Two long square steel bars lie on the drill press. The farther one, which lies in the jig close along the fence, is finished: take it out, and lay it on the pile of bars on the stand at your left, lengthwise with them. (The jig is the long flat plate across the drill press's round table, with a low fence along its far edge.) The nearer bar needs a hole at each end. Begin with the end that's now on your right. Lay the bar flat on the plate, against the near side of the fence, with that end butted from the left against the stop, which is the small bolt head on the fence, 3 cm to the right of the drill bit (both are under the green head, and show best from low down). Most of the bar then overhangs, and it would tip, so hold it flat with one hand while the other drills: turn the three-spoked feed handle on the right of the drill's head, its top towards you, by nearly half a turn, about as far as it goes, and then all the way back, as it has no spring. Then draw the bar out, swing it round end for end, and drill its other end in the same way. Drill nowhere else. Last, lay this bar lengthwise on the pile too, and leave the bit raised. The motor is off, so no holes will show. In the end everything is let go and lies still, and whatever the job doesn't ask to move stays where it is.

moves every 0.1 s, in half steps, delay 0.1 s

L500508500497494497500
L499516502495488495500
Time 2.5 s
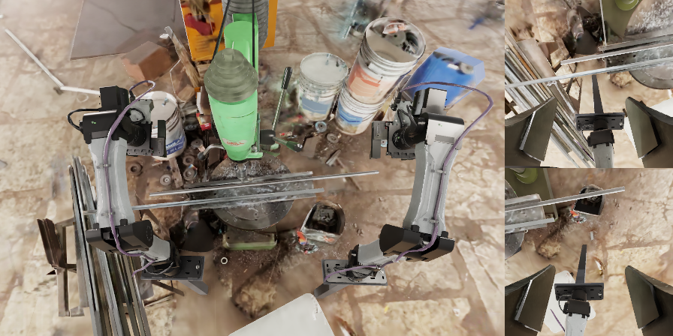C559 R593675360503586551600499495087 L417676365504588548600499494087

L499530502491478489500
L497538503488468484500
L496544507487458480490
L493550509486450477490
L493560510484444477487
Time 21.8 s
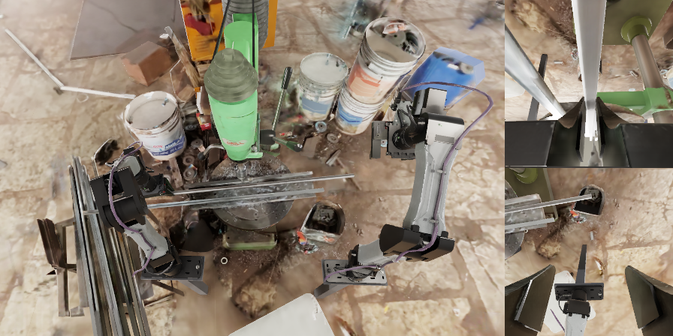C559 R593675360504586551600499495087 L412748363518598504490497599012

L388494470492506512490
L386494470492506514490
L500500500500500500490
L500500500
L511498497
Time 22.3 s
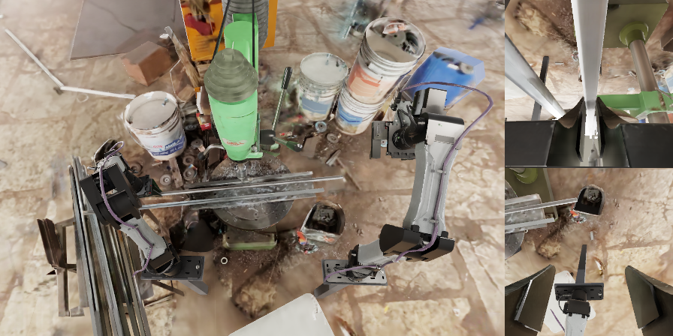C559 R593675360504586551600499495087 L402748363519598505490497599012

L516500496
L516500496
L514500494
L510500493
L508500492
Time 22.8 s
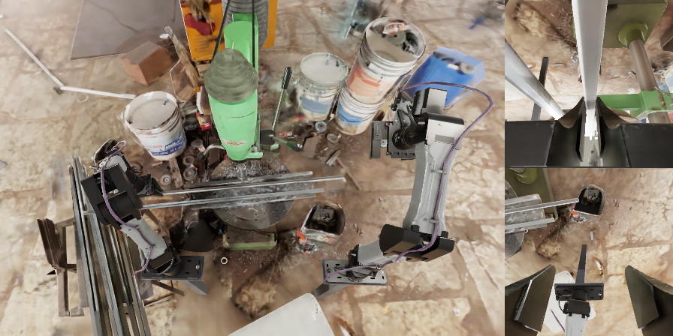C559 R593675360504586551600499495087 L403748363519598506491496599012

L508500492
L507500491
L503500490
L497500489
L489500487
L480498484494498500490
L469498483493498502490
L460498480493500502490
L448498479491498502490
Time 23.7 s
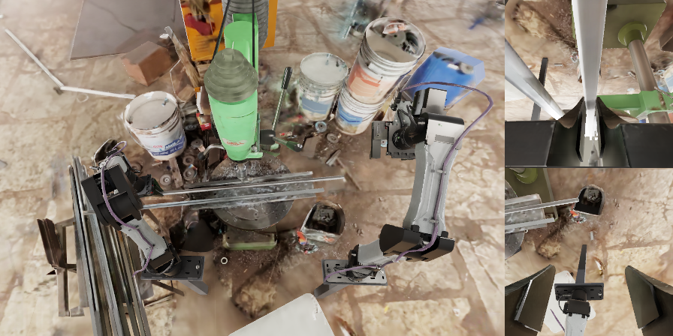C559 R593675360504586551600499495087 L403748363519598506491496599012

L434496477491498502490
L426496477490500506490
L424496476492500508490
L421496478493502510490
L419496477493502510490
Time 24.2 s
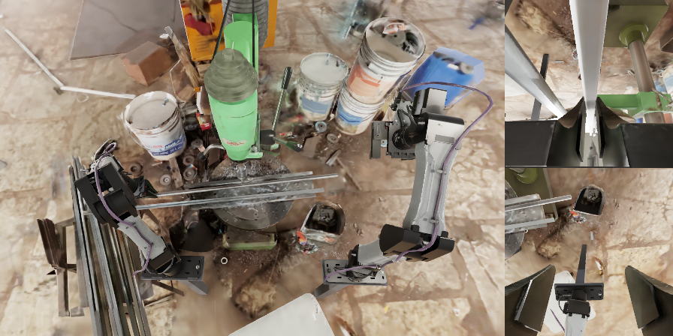C559 R593675360504586551600499495087 L397748361522597504488498599012

L415496478492502512490
L413496477492502512490
L413496475494504513490
L415496478494504513490
L415496478494504513490
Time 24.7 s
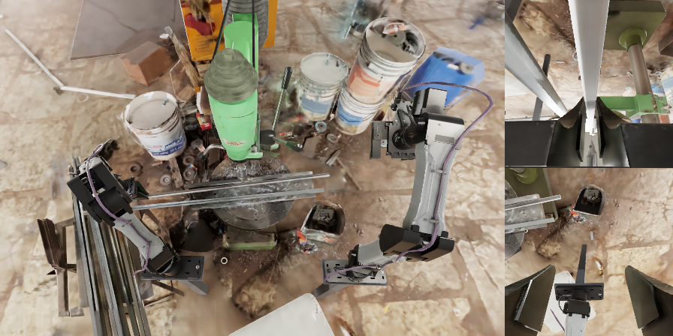C559 R593675360504586551600499495087 L388748360523597503487500599012

L419496479494504515490
L421496480494504515490
L427496479494502513490
L429496480494502513490
L437496480494502513490
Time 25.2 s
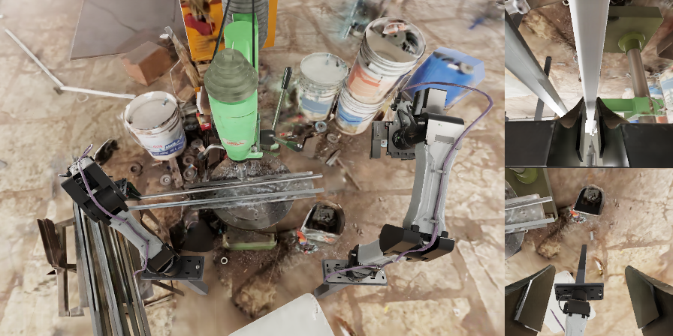C559 R593675360504586551600499495087 L381748359523597503487500599012

L443496482494502513490
L449496483494502513490
L453496483494502513490
L453496483496502513490
L453496483496502513490
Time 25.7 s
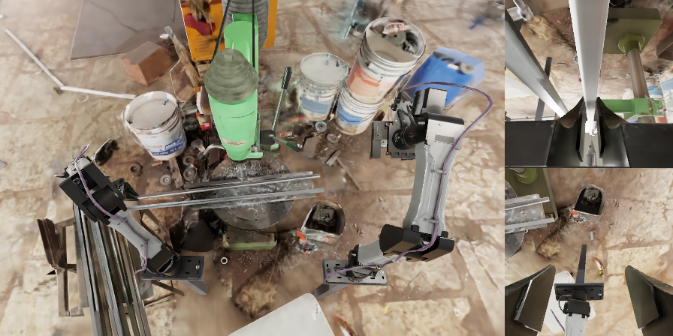C559 R593675360504586551600499495087 L379747359523597503487500599012

L455496483494502513490
L458496486494502513490
L470496489495502511490
L483498493497502510490
L493498496
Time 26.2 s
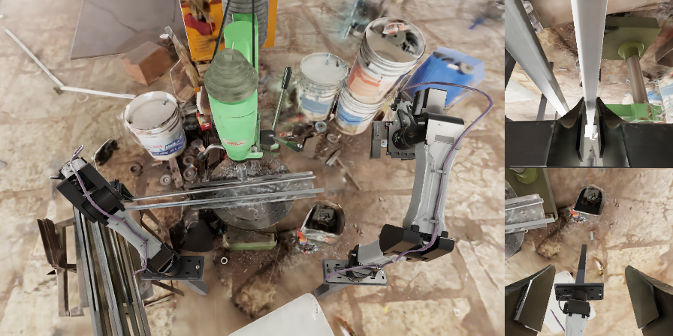C559 R593675360504586551600499495087 L374747357519598501487501599012

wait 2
L499502498
L498504499
L499504498499502502514
L498504499499502502512
L500504500499502502510
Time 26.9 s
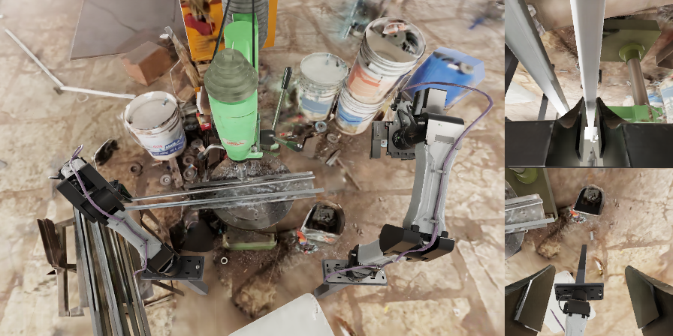C559 R593675360504586551600499495087 L373748356516599500488502599018

L515498506504498493500
L524496511508496488500
L526496511508496488500
L526494511506496487500
L526492510505496489500
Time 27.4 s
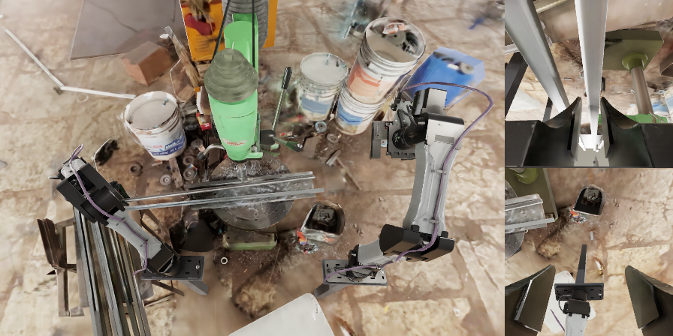C559 R593675360504586551600499495087 L371748355512599498489504599023

L531484509505498491500
L538476507503498490500
L554462507503498490500
L569450507503496490500
L603450510501498490500
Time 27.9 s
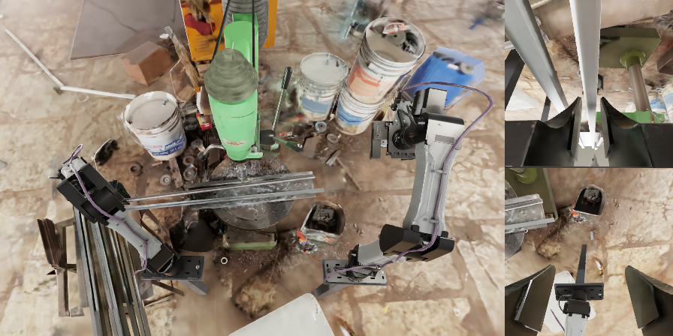C559 R593675360504586551600499495087 L372747356512599500489502599023

L628456511501496488500
L655470511501496484500
L669480513499494483500
L674484516501492484505
L673486522502488486505
